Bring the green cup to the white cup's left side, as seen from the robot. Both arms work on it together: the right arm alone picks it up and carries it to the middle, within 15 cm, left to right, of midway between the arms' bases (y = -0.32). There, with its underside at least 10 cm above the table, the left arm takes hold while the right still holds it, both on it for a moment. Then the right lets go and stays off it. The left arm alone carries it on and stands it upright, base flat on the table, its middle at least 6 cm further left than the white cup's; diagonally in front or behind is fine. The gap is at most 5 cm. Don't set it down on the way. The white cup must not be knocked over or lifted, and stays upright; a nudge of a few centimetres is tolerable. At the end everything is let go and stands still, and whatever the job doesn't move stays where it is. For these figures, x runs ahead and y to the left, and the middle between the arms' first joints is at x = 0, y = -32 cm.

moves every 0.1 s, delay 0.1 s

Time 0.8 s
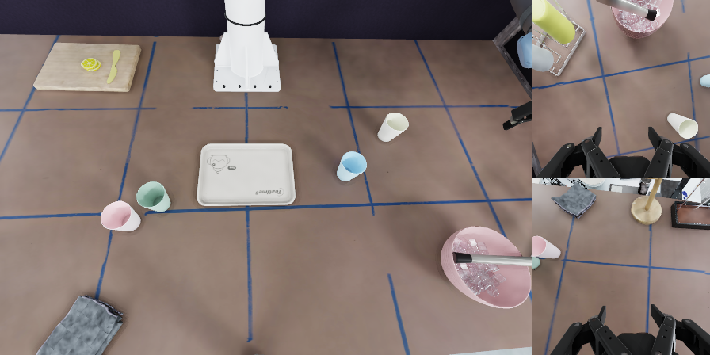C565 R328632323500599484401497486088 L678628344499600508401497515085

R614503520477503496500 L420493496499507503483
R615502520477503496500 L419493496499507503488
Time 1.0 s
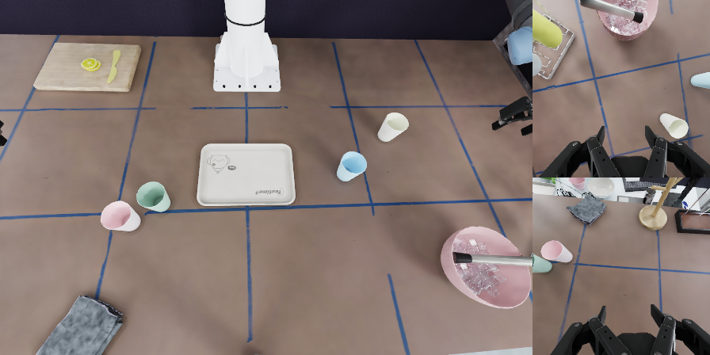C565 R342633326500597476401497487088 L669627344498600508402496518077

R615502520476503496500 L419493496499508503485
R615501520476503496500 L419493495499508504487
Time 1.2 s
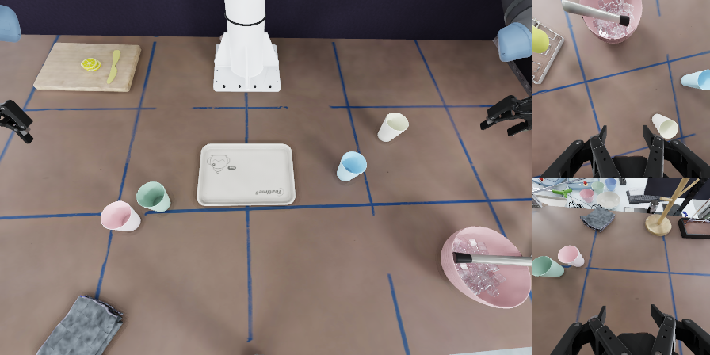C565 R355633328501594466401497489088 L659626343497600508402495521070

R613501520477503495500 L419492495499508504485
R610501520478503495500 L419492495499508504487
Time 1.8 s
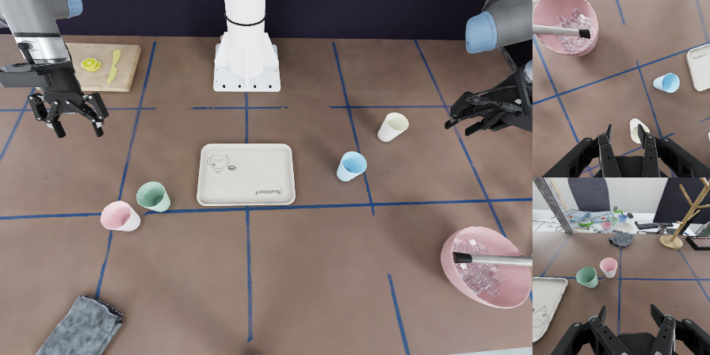C565 R393635334502581442400498493088 L630624342493599507405491531052

R570510504488501498500 L420493496499508503485
R566513500489501498500 L420493496499508503487
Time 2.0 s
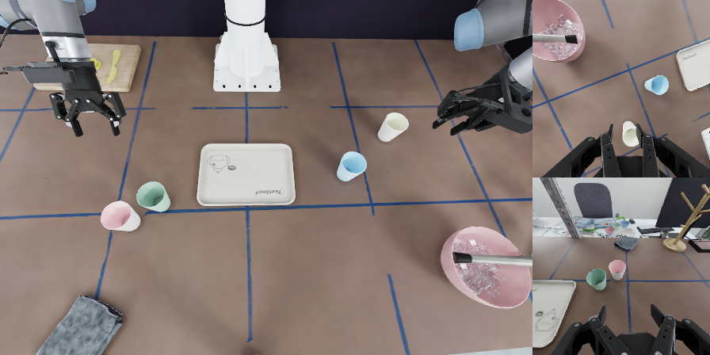C565 R403635335503578437400499494088 L621623341491599507407489535045

R559518494491501499500 L420492496499507503489
R555521490492501499500 L419492496499507503492
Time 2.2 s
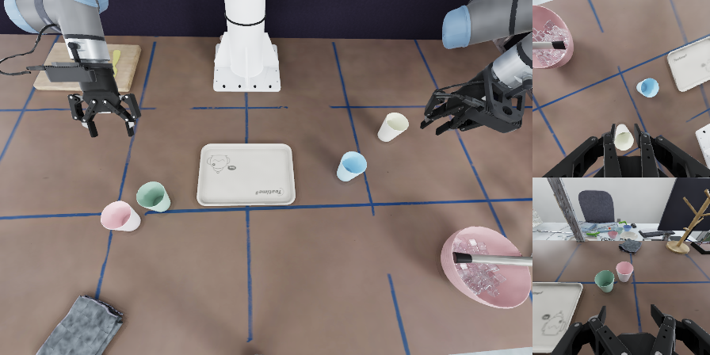C565 R411637335503575434400499494088 L611622340490599507408488538039

R547524485493501499500 L421492496499506503495
R541527481494501499500 L423493496499506503500
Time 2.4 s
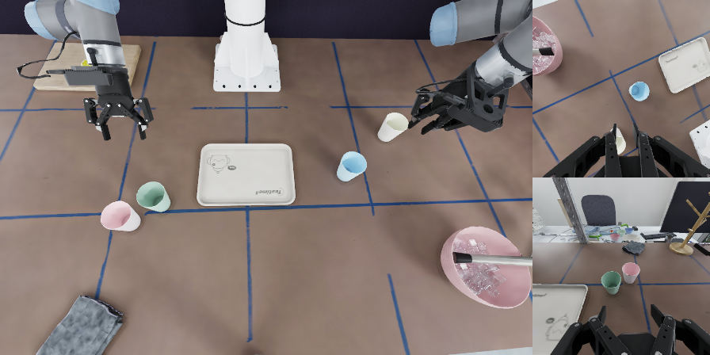C565 R417639334503572431400499495088 L602622340489599507409487540034

R533530475495501499500 L430494496499505502500
R527532471496501499500 L437494497499504502500
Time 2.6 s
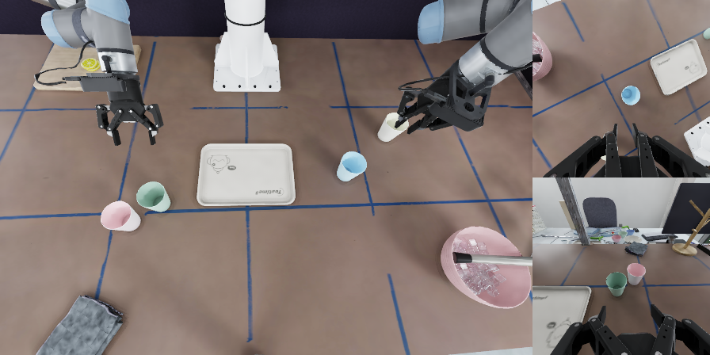C565 R422643331503571429400499495088 L592621339488599507411486543032

R520532469497500499500 L448495497500503501500
R514531467 L458496498
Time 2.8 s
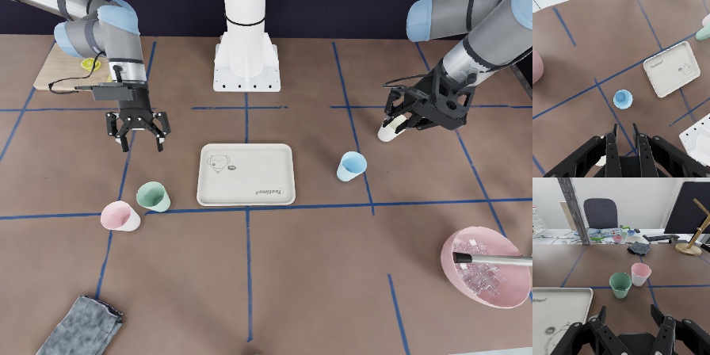C565 R426648327503569428400500496088 L583620339487599507412486545032

R509523475 L471498499
R505515483 L482499499
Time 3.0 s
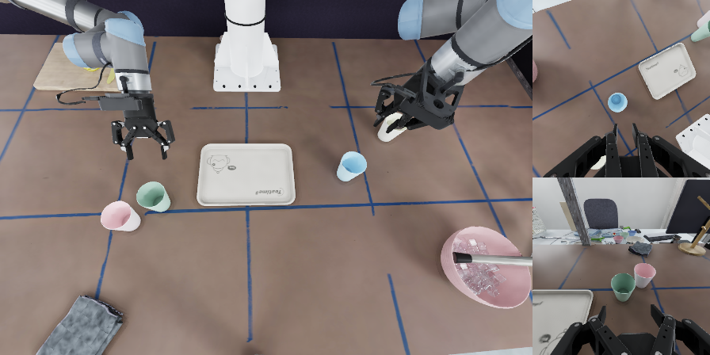C565 R427650324503569427400500496088 L579619339487599507412486545032

R503508490 L490500499
R502504494 L495500500
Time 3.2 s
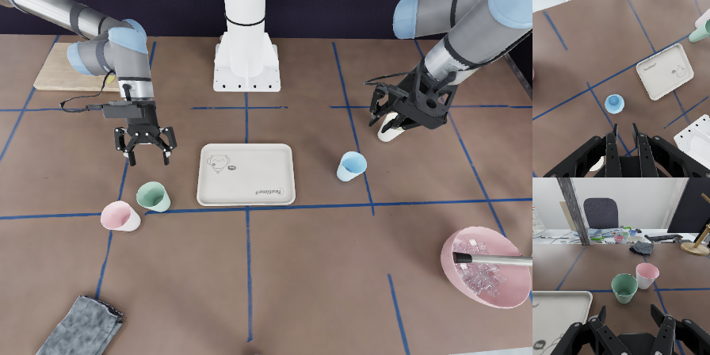C565 R428653322503568427400500496088 L576619339487599507412485545032

R501502497 L498500500
R501500498
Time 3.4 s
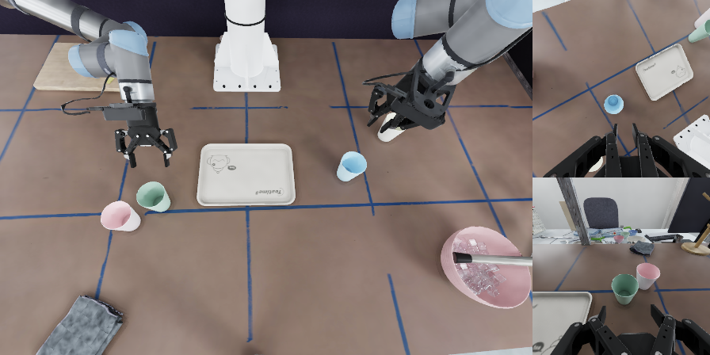C565 R428653321503568427400500495088 L576619339487599507412485545032

hold
hold
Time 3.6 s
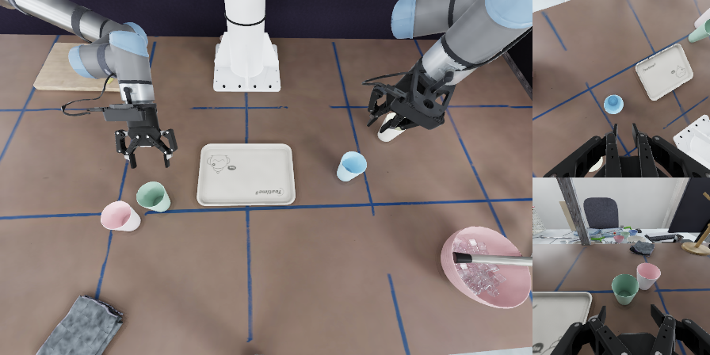C565 R428654321503568427400500495088 L576619339487599507412485545032

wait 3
R501505491
R503510481
R503519469
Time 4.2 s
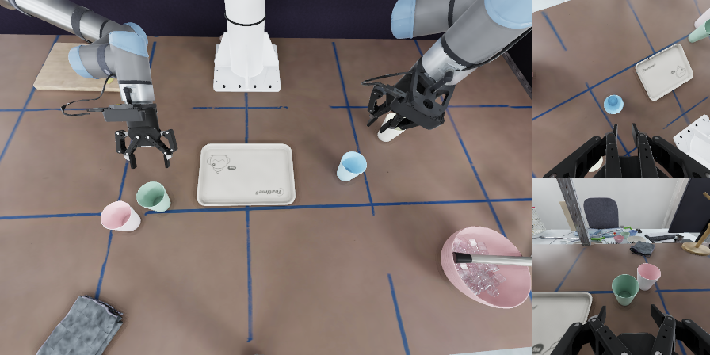C565 R429654320503568427400500495088 L576619339487599507412486545032

R504526459
R503530458
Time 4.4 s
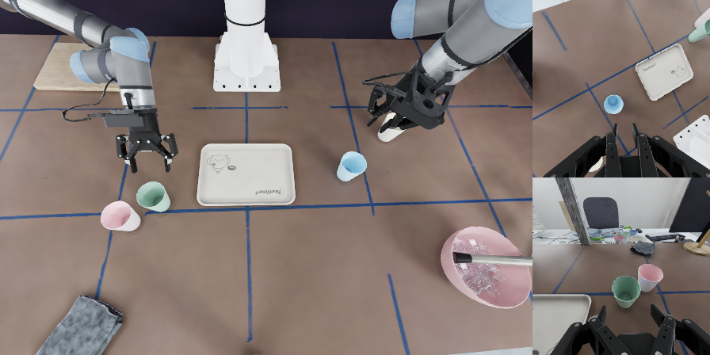C565 R429656317503568427400500495088 L576619339487599507412486545032

R503531460
R502528466
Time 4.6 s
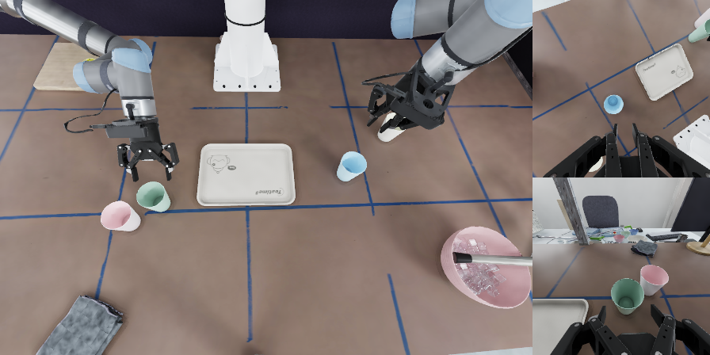C565 R430659312503568427400500495088 L576619339487599507412486545032

R501525472
R501518480500500500460
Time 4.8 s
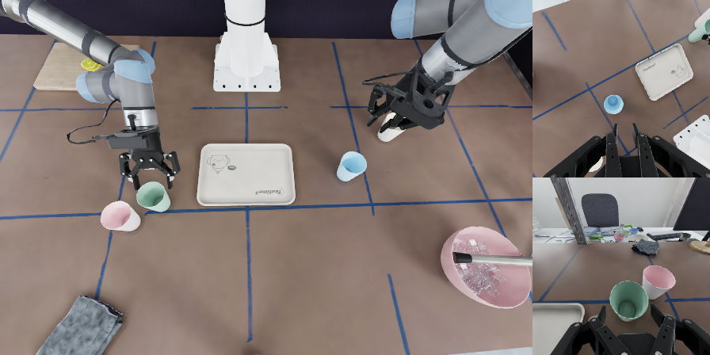C565 R430663307503568427400500495088 L576619339487599507412486545032

R500512487500500500460
R500507493500500500460
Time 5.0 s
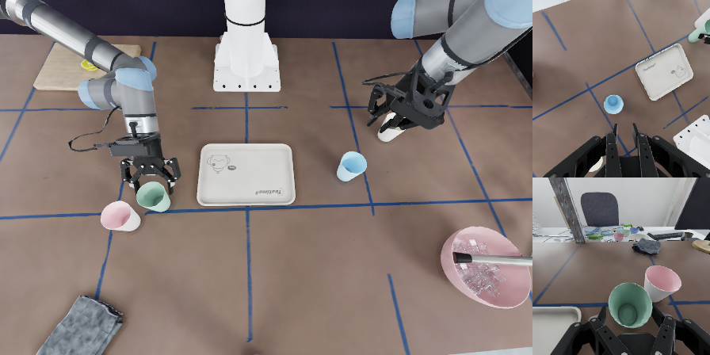C565 R430666304503568427400500495088 L576619339487599507412486545032

R500504496
R500502498500500500460
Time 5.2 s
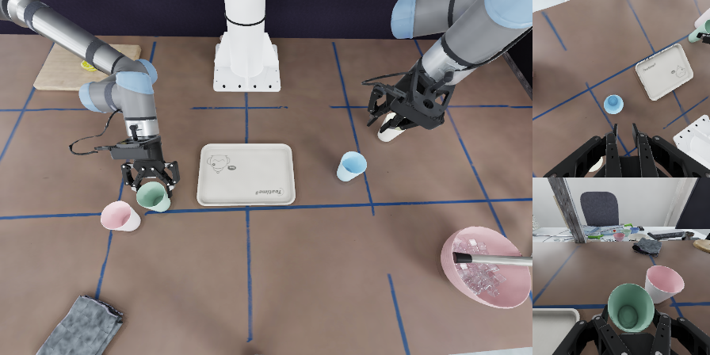C565 R430666304503568427400500495073 L576619339487599507412486545032

R500502499500500500460
R499501500500500501460
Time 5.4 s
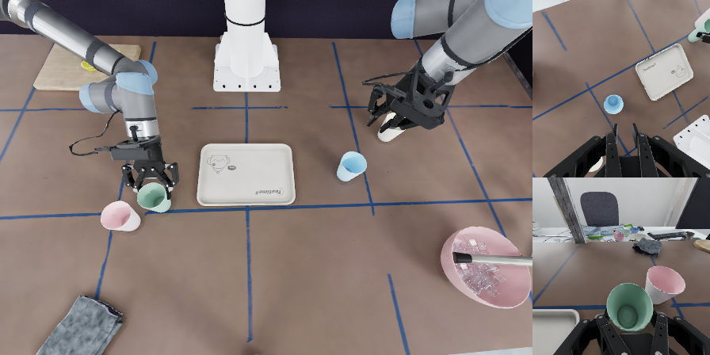C565 R430666303504568427400500495073 L576619339487599507412486545032

R499501501500500501460
R499501501
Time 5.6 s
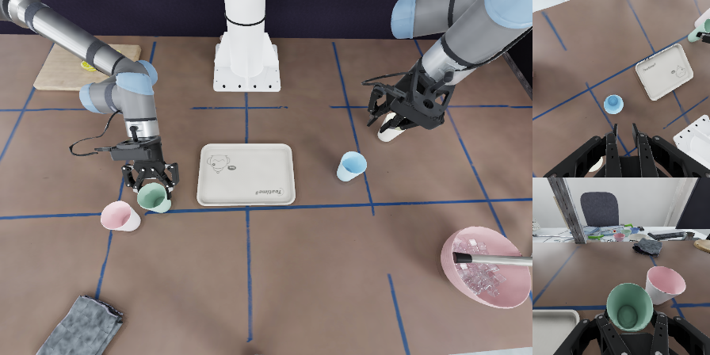C565 R430666303503568427400500495073 L576619339487599507412486545032

R499501501
R499492501 L494500498
R499482501 L488500497
R500465501500498500490 L477499495
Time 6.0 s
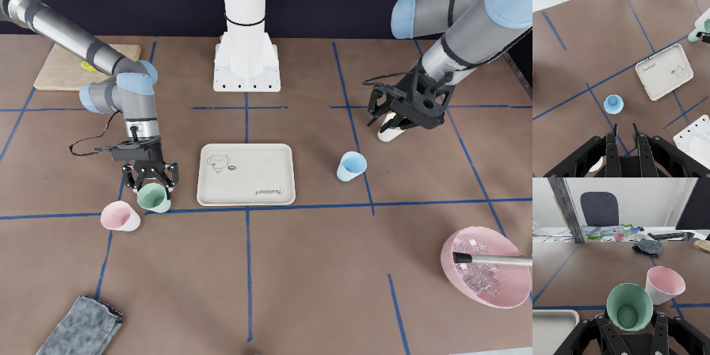C565 R430666303503568427400500495073 L575619339487599507412485545032

R500450501500495500490 L468500493
R502443502500491500490 L456500491
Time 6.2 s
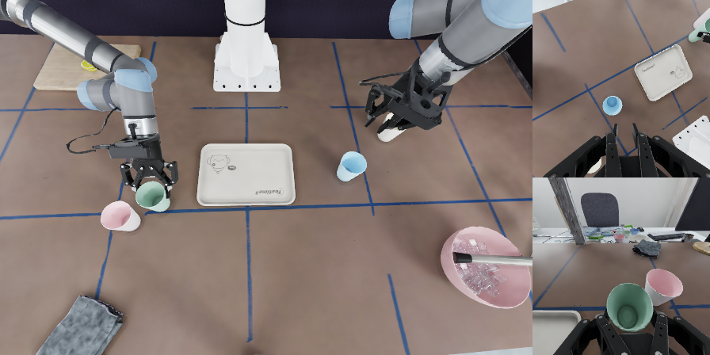C565 R430662303504568427400500495073 L573619338487599507412485545032

R504440503500488500490 L447500489
R509444506500486500490 L438500487
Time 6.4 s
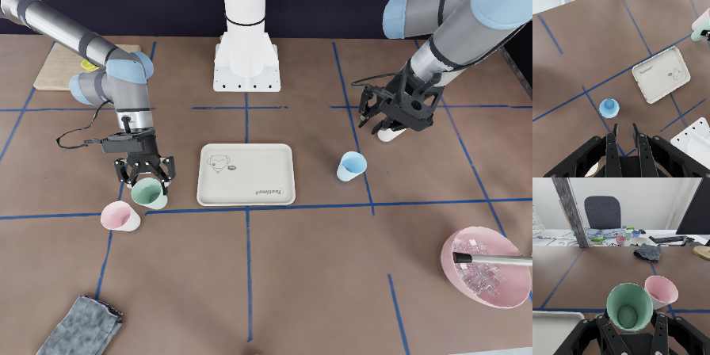C565 R431656303506568427400500492073 L568619337487599507412485545032

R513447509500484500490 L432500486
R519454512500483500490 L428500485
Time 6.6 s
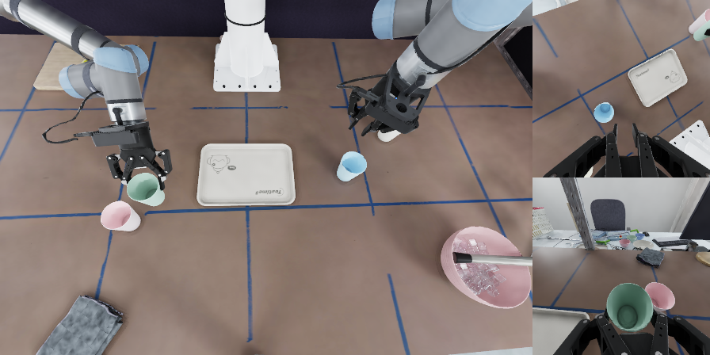C565 R432647304511568428401500484073 L559619335487599507412485545032

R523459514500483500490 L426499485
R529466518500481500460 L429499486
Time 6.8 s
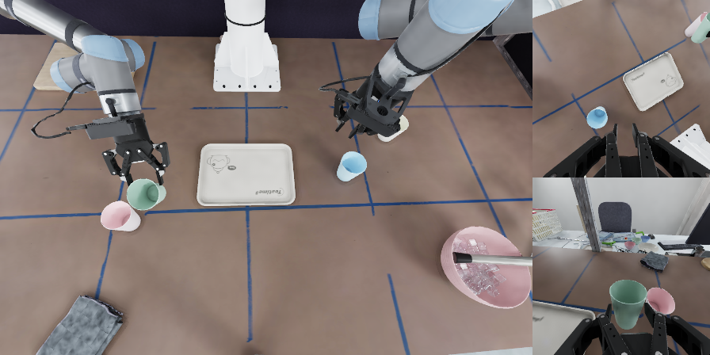C565 R434642305516568429403500477061 L551619333487599507412485545032

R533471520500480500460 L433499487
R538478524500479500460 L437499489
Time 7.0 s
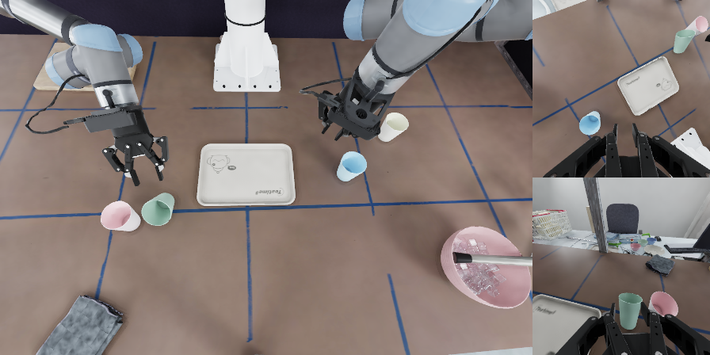C565 R437639307521568430404500472051 L544619332487599507412485545032

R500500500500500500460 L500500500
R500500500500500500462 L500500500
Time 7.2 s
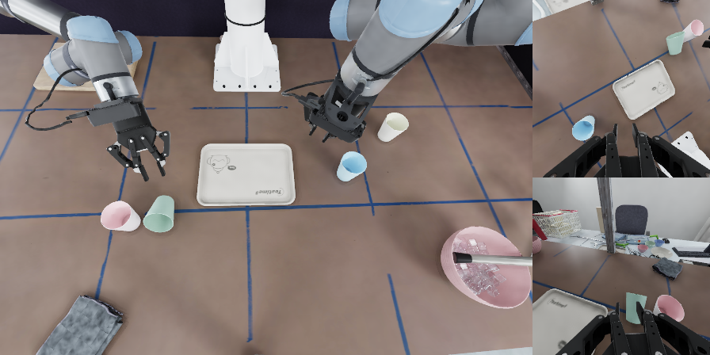C565 R441636309526568432407500464031 L537619330487599507412485545032

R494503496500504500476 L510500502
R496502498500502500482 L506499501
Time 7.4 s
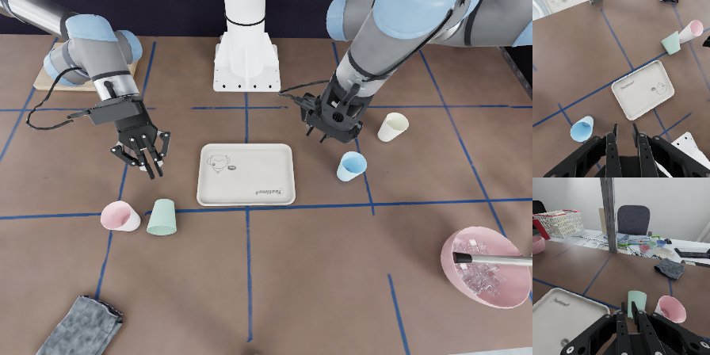C565 R441636309526568432407500464014 L537619330487599507412485545032

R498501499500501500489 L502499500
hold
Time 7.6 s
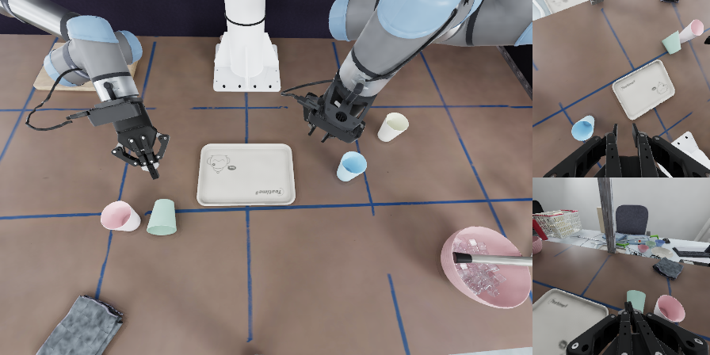C565 R440636309525568432406500465002 L538619331487599507412485545032

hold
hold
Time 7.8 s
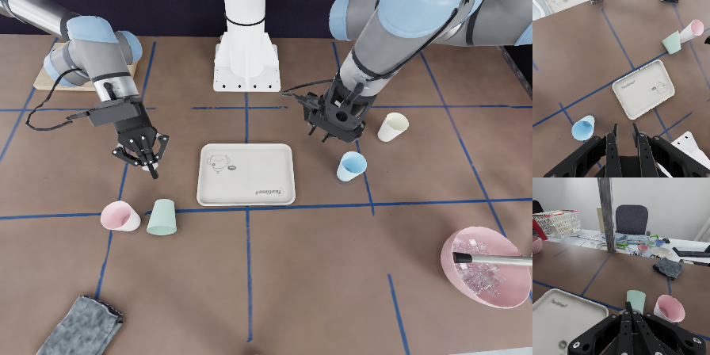C565 R440636309525568432406500465000 L538619331487599507412485545032

R502502494507503504540
R505503489514507508540
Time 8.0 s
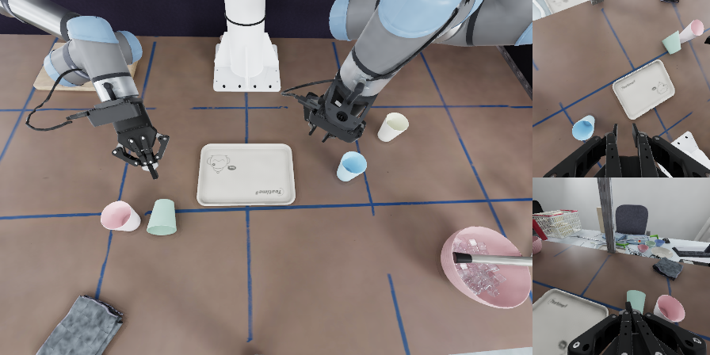C565 R440636309525569432406500466000 L538619331487599507412486545032

R507506485522510513540
R508507484527513516540
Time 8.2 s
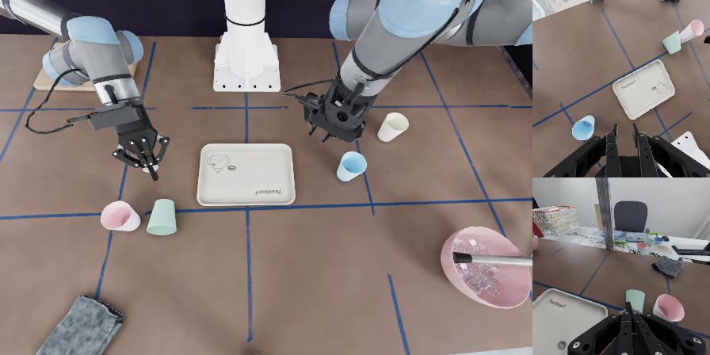C565 R441637307522572434405499468005 L539618330487599507412486545032

R506509484530515518540
R505510486532517519540
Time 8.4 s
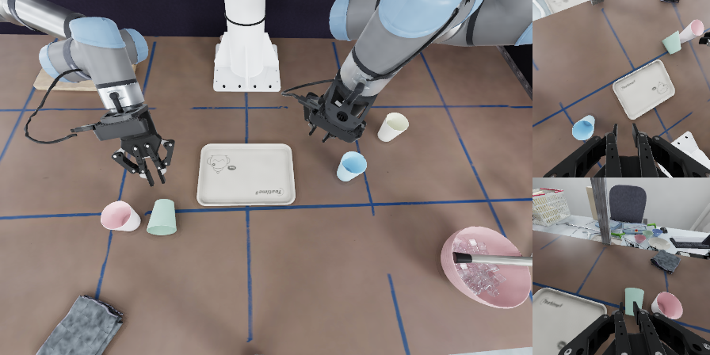C565 R442638305511582444404495473039 L539618330487599507412486545032

R503510487533518520540
R503511489533518521540
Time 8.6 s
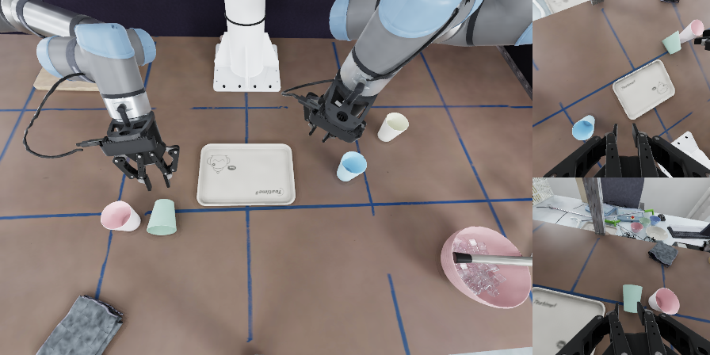C565 R442640303503588452403491478042 L539618330487599507412486545032

R501513490533518522540
R501515491533518522532
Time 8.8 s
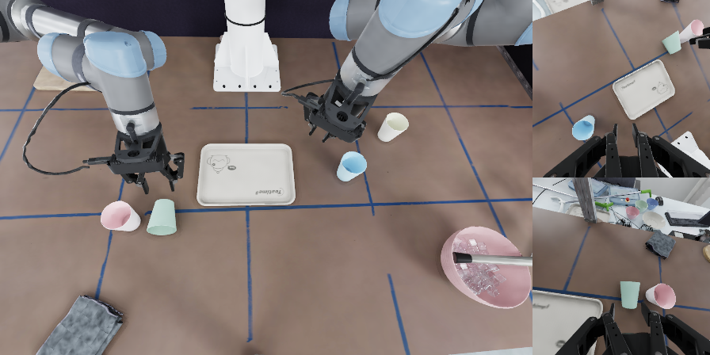C565 R443642301489594468403484485071 L539618330487599507412486545032

R498521491529517520516
R497526492525515518508
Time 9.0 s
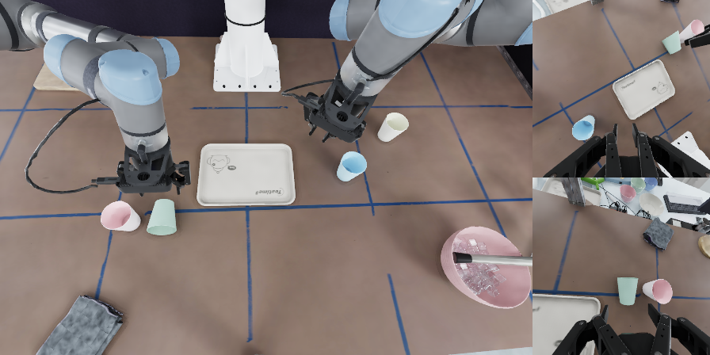C565 R442645300478596483403476489082 L539618330487599507412486545032

R494530494517511513505
R492533495511507508500
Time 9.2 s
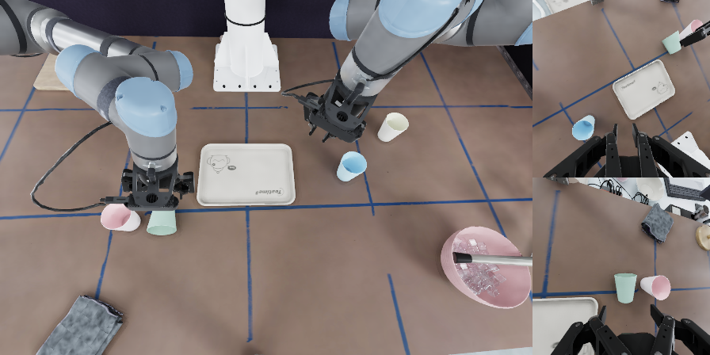C565 R442647299472596491404472492087 L539618330487599507412486545032

R493525497506504504500
R495518498503502502500
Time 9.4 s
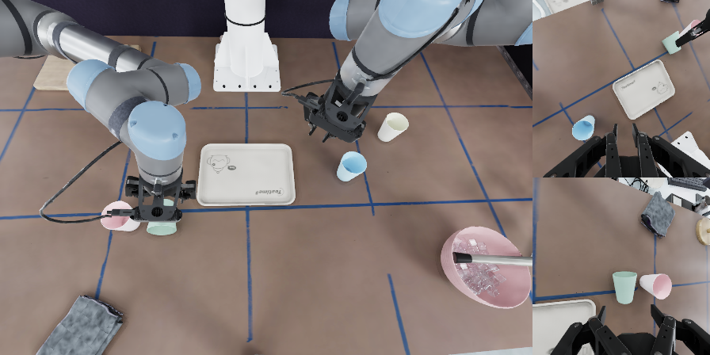C565 R441652298467595498406467494088 L538618330487599507412486545032

R498510499
R500505500
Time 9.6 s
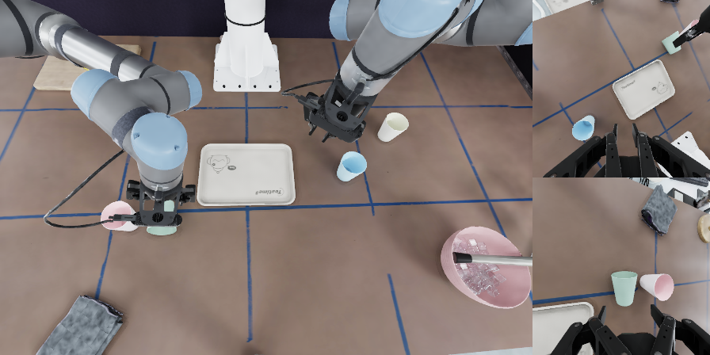C565 R440653298467594499406467494087 L538618330487599507412486545032

R501502501
R502501501
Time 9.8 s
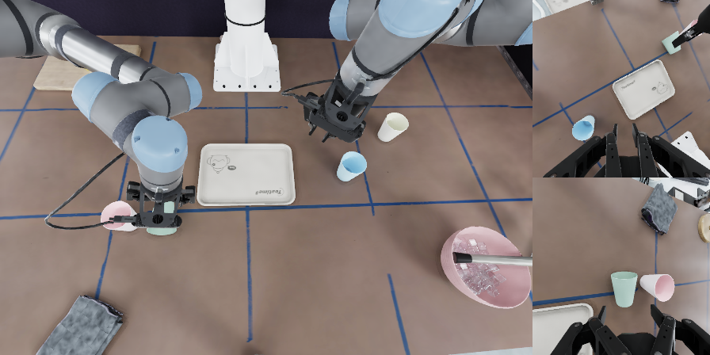C565 R440654298467594500406467494087 L538618330487599507412486545032

R502501501
R502500501
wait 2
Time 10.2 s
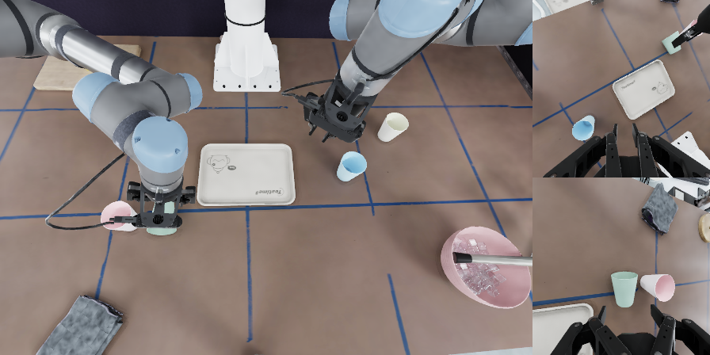C565 R440654298467594500406467494087 L538618330487599507412486545032

hold
hold
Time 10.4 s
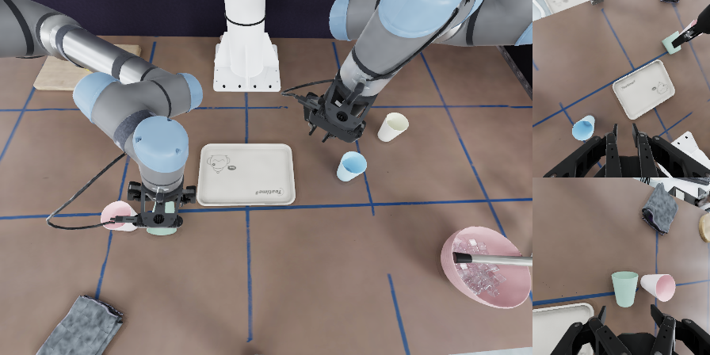C565 R440654298467594500406467494087 L538618330487599507412486545032

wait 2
R496510499
R493520498500499500500
R489535498
R484547497500498500500
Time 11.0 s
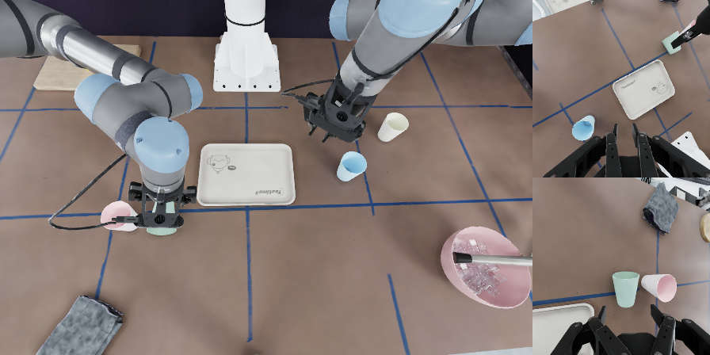C565 R440656298467594500406467494087 L538618330487599507412486545032

R482549498
R482548498
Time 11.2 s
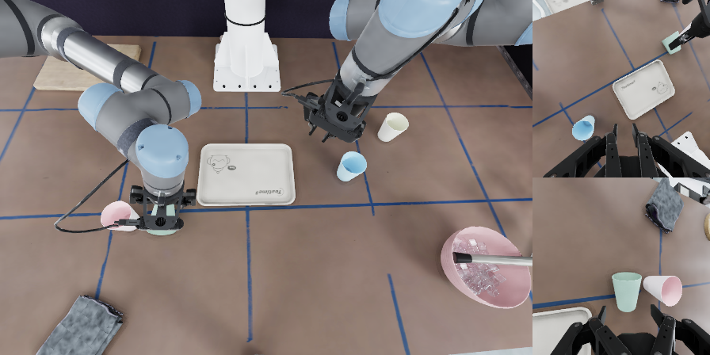C565 R439661298467594499406467493087 L538618330487599507412486545032

R484542499
R486536499
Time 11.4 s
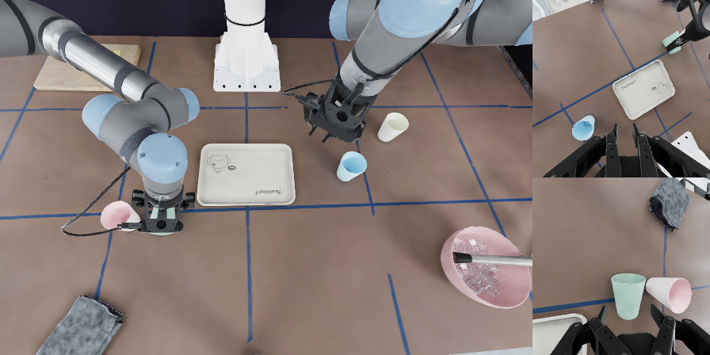C565 R437667298467594499406467492087 L538618330487599507412486545032

R489526500500500500460
R492518500500500500460
